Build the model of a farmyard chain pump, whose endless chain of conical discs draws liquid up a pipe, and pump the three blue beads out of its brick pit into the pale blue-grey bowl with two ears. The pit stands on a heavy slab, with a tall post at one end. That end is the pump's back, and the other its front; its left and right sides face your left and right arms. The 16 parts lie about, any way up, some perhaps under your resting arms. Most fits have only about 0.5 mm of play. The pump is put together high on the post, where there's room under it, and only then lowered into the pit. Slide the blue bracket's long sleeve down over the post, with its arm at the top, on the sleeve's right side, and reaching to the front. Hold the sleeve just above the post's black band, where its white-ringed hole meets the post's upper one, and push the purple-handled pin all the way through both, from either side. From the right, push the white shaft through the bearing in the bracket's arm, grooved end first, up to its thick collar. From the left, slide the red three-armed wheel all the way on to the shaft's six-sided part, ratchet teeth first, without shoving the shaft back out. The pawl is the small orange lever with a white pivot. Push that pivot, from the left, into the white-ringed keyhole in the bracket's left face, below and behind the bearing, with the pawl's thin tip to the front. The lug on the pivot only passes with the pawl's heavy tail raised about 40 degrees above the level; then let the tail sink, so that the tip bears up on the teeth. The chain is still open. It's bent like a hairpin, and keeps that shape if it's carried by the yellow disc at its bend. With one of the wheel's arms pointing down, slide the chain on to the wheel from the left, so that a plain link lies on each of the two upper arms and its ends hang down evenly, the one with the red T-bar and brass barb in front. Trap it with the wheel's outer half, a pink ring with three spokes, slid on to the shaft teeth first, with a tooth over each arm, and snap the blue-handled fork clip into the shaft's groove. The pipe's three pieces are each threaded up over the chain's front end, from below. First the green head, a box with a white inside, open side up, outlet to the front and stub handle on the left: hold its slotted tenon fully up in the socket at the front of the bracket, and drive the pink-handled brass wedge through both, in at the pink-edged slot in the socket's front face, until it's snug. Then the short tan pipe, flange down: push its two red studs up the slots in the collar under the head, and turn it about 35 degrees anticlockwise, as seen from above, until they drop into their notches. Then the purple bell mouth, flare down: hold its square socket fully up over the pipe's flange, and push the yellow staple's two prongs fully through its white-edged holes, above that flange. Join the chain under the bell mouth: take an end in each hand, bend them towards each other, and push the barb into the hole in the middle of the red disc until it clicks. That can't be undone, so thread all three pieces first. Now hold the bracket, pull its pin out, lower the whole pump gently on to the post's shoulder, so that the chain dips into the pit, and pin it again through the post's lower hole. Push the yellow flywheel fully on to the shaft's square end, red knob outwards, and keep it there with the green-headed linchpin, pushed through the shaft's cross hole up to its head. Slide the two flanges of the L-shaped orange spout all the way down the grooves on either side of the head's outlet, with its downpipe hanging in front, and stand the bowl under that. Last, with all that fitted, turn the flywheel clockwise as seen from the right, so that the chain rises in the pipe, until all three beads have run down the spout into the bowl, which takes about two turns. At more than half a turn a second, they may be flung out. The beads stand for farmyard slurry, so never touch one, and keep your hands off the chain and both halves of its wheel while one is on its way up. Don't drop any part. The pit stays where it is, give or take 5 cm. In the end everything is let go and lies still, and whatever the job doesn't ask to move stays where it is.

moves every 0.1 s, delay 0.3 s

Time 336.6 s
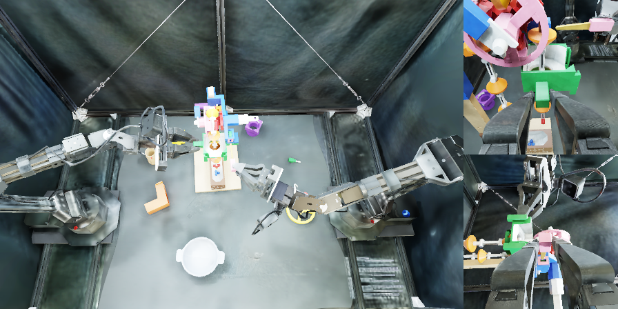C565 R501670323409505542496400505013 L478683341596527508508500400015

hold
hold
hold
hold
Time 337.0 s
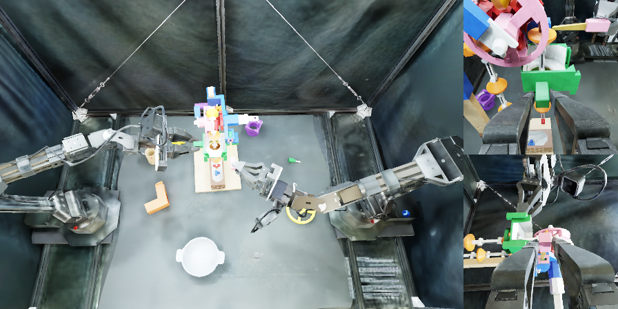C565 R501671324410505542497400504013 L478683341596527508508500400015

hold
hold
R501498500
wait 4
R500499501
R500498502500499500490
R500498501
R500498501
hold
hold
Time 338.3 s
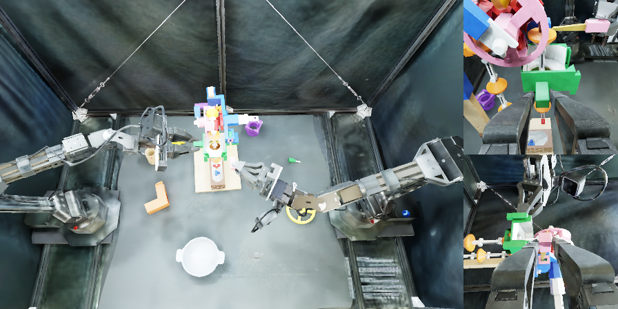C565 R501671325409505542496400505013 L478683341596527508508500400015

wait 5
R500500501
R500500502
R500501504
R500501504500501500490
R500501505
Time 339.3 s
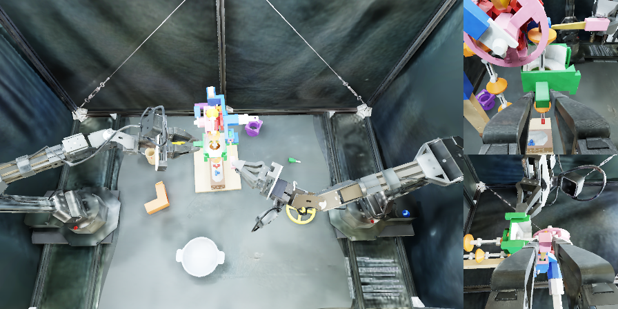C565 R501670325409505541497400504013 L478683341596527508508500400015

R500501507
R500501510
R500501513
R501501514
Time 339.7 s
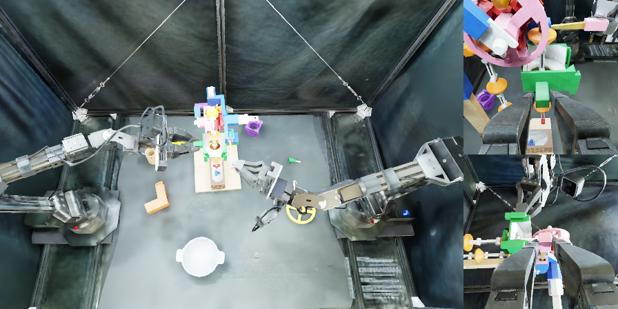C565 R501670325409505541496400503013 L478683341596527508508500400015

R500500500500500500490
hold
hold
hold
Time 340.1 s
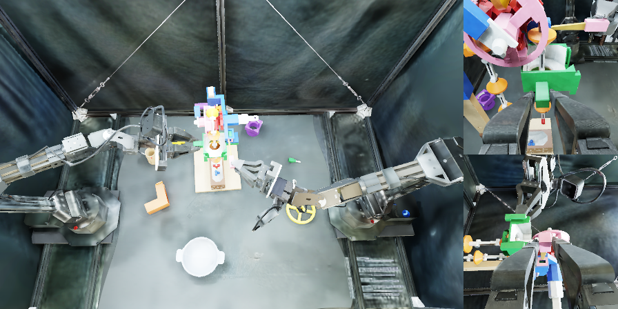C565 R500670325408505539496400503013 L478683341596527508508500400015

R500500498
R500499496
R501500494499502500490
R501501493499502500490
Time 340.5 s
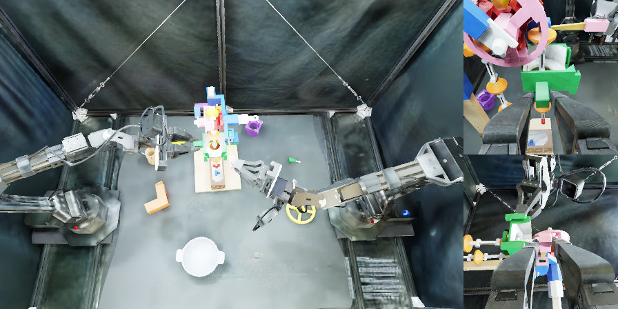C565 R501670325408505539496400503013 L478683341596527508508500400015

R499501493
R497500494
R497500495
R497499494
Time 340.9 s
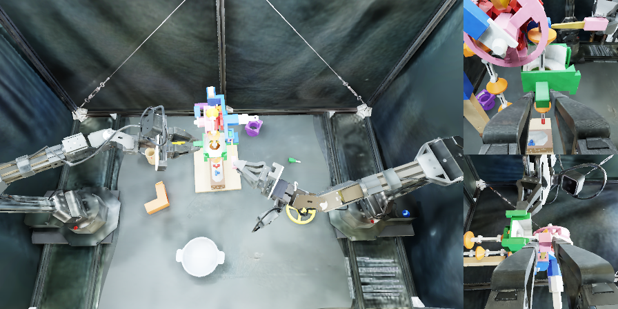C565 R502670325410505542496400504013 L478683341596527508508500400015

R497500494
R497499495
R498499498
hold
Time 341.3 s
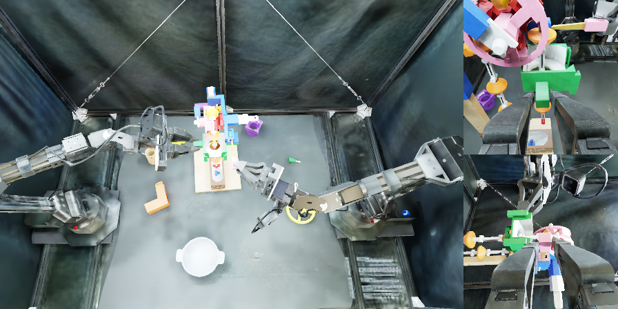C565 R502671325410505543496400504013 L478683341596527508508500400015

hold
hold
hold
hold
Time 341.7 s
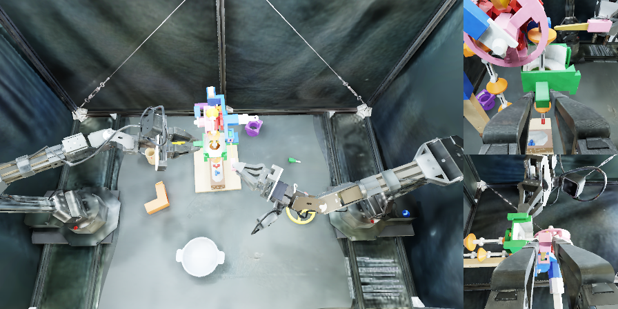C565 R501671324409505542496400504013 L478683341596527508508500400015

R500499500499501501490
R500498501498501502490
R500499501
R500500503
R500499503
R500500504
R500500504
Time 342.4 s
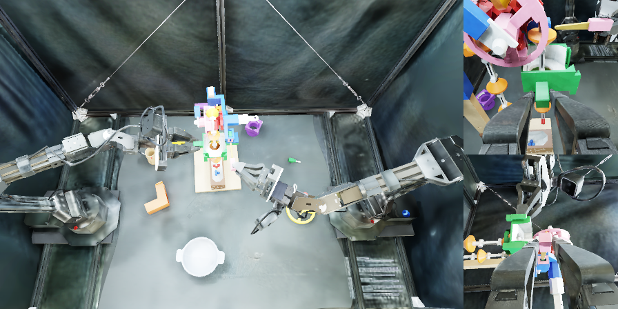C565 R501670324409505542497400505013 L478683341596527508508500400015

R500500504
R501500504
R501499504
R501500503
R501500502
hold
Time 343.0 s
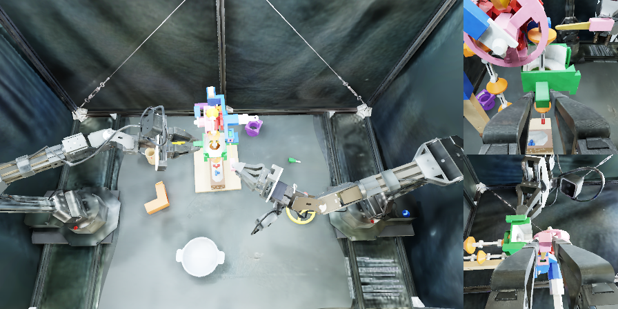C565 R501670324409505542498400505013 L478683341596527508508500400015

hold
hold
hold
R500500502
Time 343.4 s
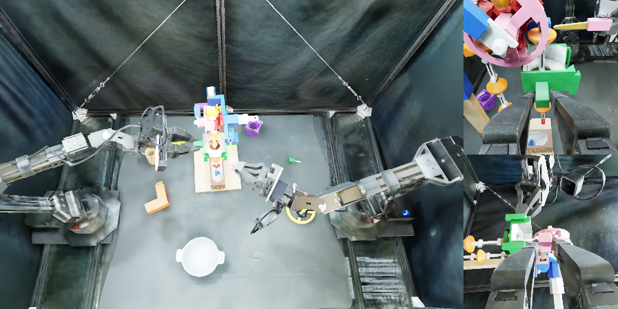C565 R501670324410505542498400506013 L478683341596527508508500400015

R500500503
R500501504
R500501503
R500501503
R500501503
R500501504
R500501506
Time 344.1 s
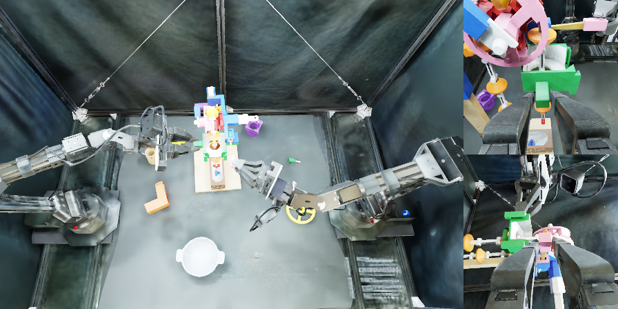C565 R501670326410504543498400506013 L478683341596527508508500400015

R500502505
R501501505
R501502506
R501502506
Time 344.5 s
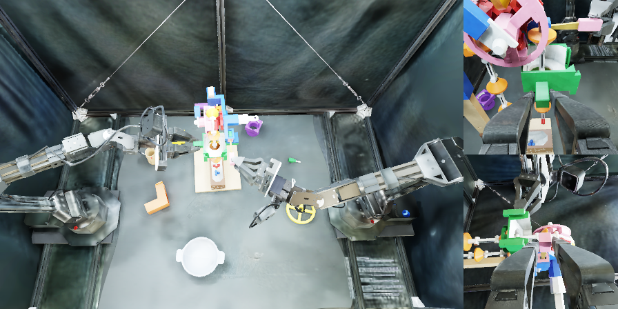C565 R500670328410504543498400506013 L478683341596527508508500400015

R501501508
R500500500500500500490
R500500500
hold
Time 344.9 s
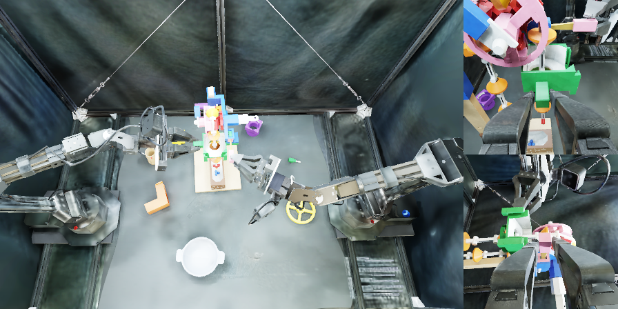C565 R500670329409504542498400507013 L478683341596527508508500400015

hold
R502501500502500499490
R503502500
R503503504
R503502506
R503501506
R503502509
R502502512
R500500500500500500490
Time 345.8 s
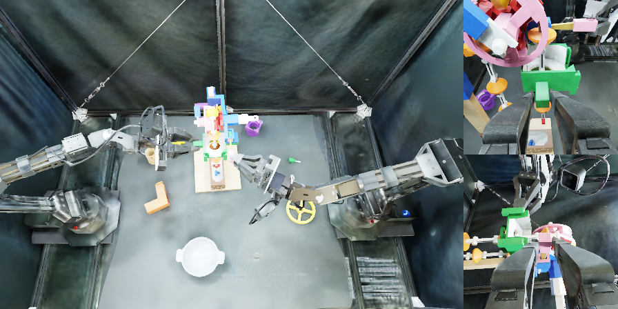C565 R500670329409504541498400506013 L478683341596527508508500400015

hold
hold
hold
hold
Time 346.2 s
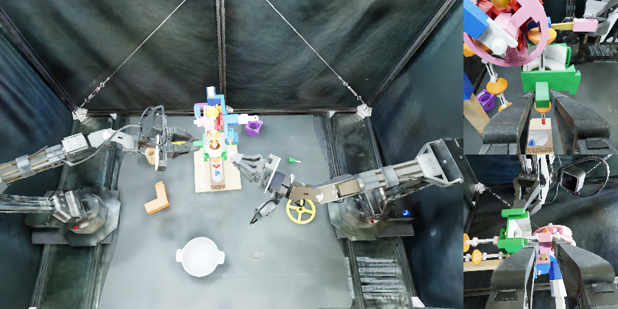C565 R500670329409504540498400507013 L478683341596527508508500400015

R501500501501501499505
R503502501502501498500
R502502504
R501502506
R501501505
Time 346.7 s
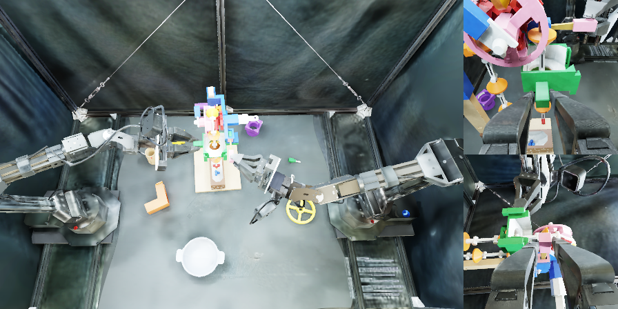C565 R500670329409505541497400506013 L478683341596527508508500400015

R501501506
R501500506
R501501507
R500500500
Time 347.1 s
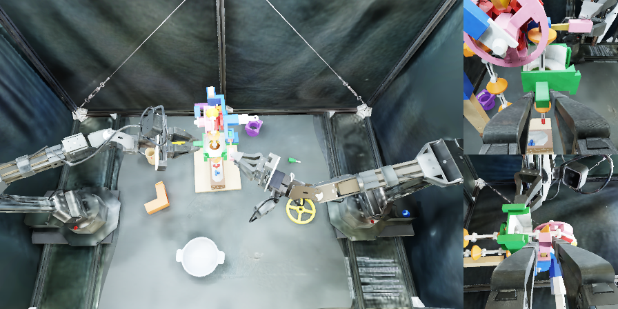C565 R500670331409505542497400505013 L478683341596527508508500400015

R500500500
hold
hold
hold
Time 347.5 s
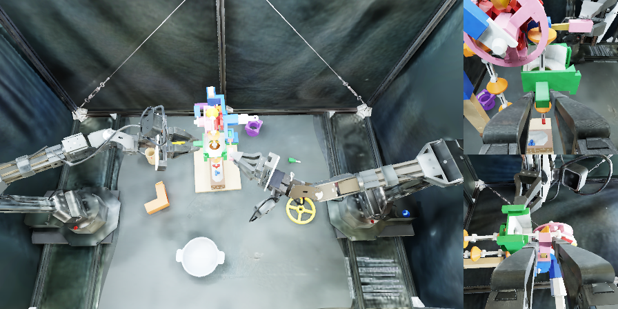C565 R500670331409505541497400505013 L478683341596527508508500400015

R500500503
R500500506
R500500507
R501500509500500501500
R500500500
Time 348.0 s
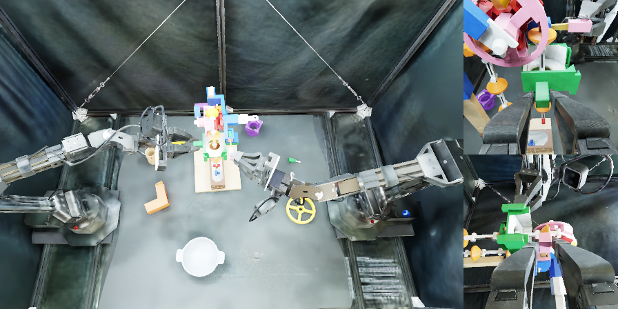C565 R500670331409505541496400505013 L478683341596527508508500400015

R500500500500500500500
hold
hold
hold
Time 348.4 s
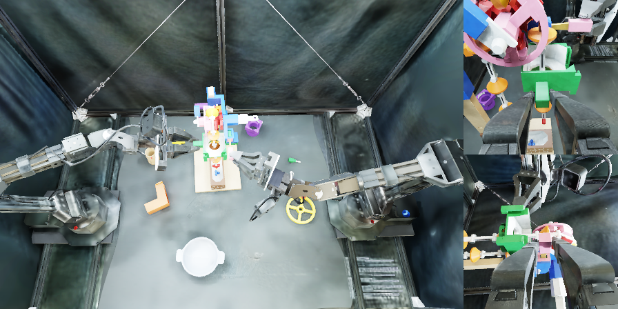C565 R499670331409505540497400505013 L478683341596527508508500400015

R502500500
R503502500500501500500
R503502503
R503502506
R503502507
R502502510
R503502511
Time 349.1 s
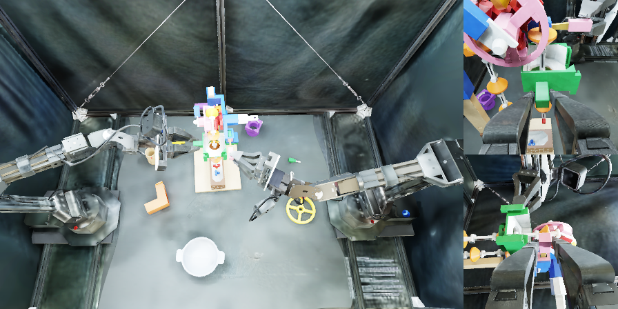C565 R500670331409505541497400505013 L478683341596527508508500400015

R503502512
R503504513
R503503514
R500500500500500500500
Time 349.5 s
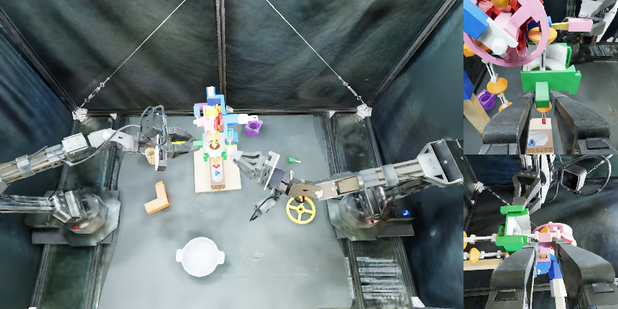C565 R499670331408504539497400505013 L478683341596527508508500400015

hold
hold
hold
R502501501500502500500
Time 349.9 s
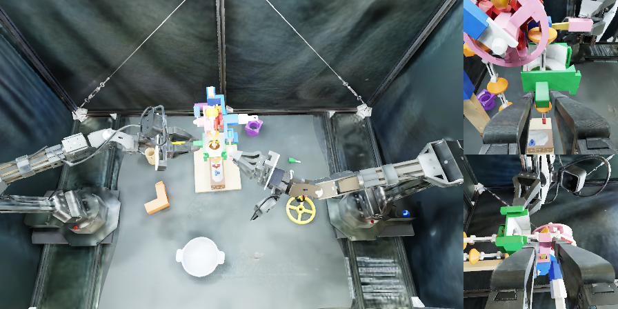C565 R499670331408504538497400505013 L478683341596527508508500400015

R504502501499503500500
R504502503499503500500
R504502503500503500500
R503502505
R502502508
R501502508
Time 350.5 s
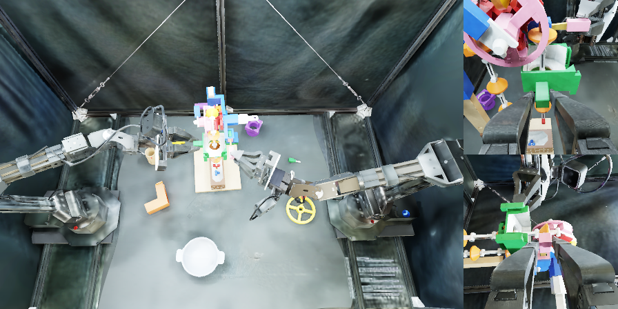C565 R500670332409505541498400506013 L478683341596527508508500400015

R501502508
R501502507
R501502506
R501502506
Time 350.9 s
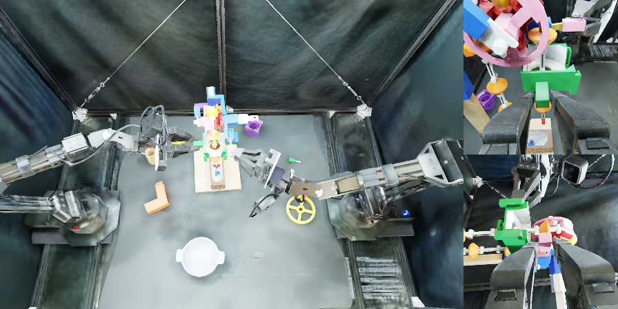C565 R500670334410505542498400506013 L478683341596527508508500400015

R501502506
R501501505
R502502504
R502502505
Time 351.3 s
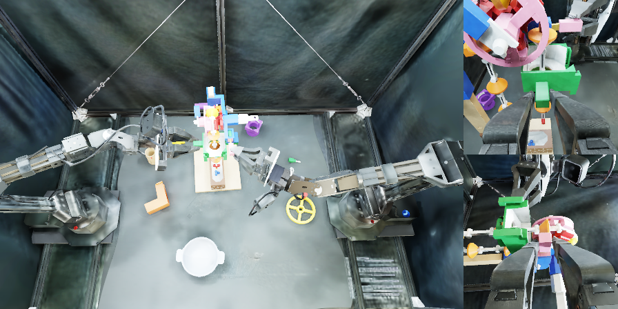C565 R500670334409505542498400506013 L478683341596527508508500400015

R502502505
R502501505
R502502505
R502501505
R502502504
R502501504
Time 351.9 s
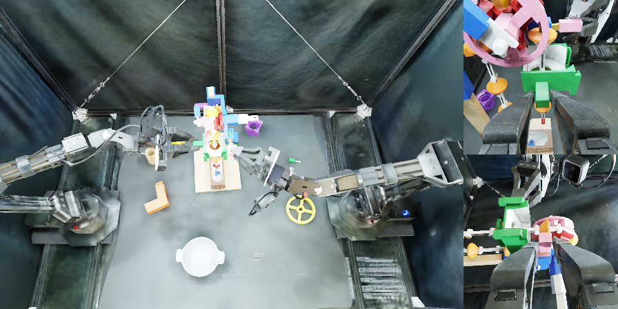C565 R500670334409505542497400505013 L478683341596527508508500400015

R502502504
R502501503
R501501502
R501501502
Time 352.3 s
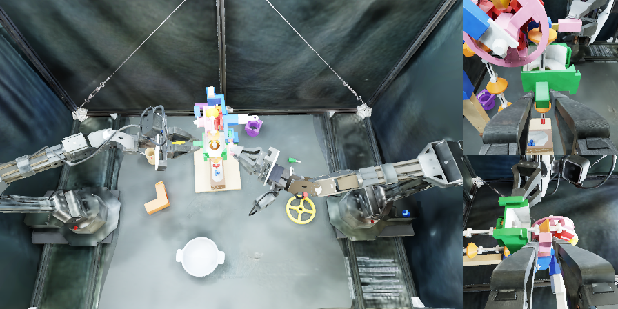C565 R500670335409504542497400505013 L478683341596527508508500400015

R501501502
R502501503
R501501502
R501501502
R501501503
R501501502
R501501503
R501501502
R501501502
R501501502 L500500500500500500514
R501501502 L500500500500500500509
R501501502 L500500499500500500506
hold
